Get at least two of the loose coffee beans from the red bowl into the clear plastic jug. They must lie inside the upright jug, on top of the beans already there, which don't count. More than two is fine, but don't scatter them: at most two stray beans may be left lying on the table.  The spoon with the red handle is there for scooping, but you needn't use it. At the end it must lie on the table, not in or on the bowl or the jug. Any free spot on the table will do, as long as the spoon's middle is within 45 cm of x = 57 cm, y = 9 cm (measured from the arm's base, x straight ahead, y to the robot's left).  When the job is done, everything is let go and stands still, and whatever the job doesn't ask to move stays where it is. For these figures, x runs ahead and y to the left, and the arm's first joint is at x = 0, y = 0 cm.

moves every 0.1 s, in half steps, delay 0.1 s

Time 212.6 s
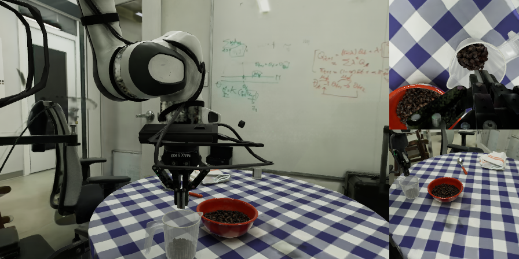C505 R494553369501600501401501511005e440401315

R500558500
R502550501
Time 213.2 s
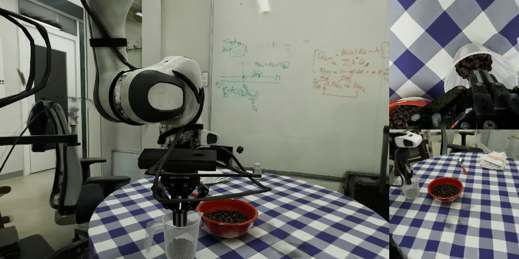C505 R494564369500600501401500511005e449405323

R504522501
R504520501
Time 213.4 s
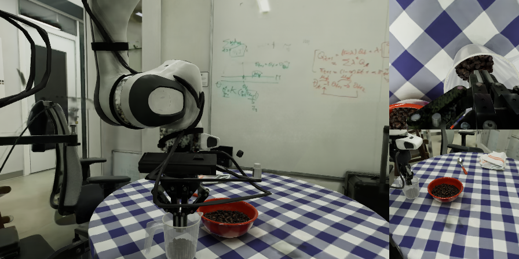C505 R494566369500600501401500511005e451406325

R504518499
R504512499
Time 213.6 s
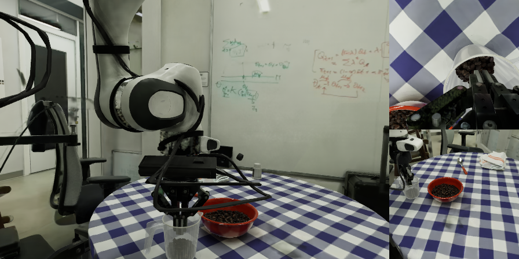C505 R494567369500600501401500511005e452407326

R504508499
R504504499
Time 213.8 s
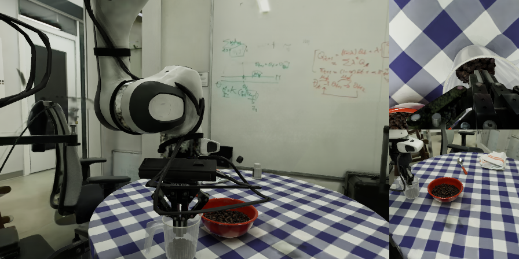C505 R494568369500600501401500511005e453407327

hold
hold
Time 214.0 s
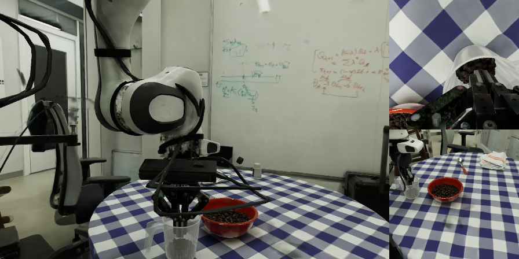C505 R494568369500600501401500511005e453407327

hold
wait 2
R501500498498500500514
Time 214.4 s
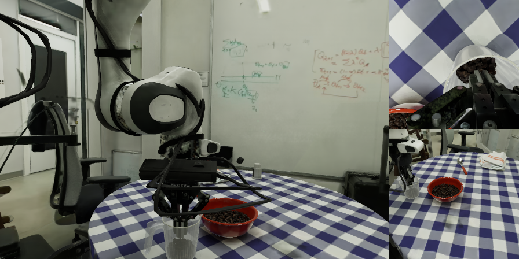C505 R494568369500600501401500511005e453407327

R501500498498500500511
R501500498498500500510
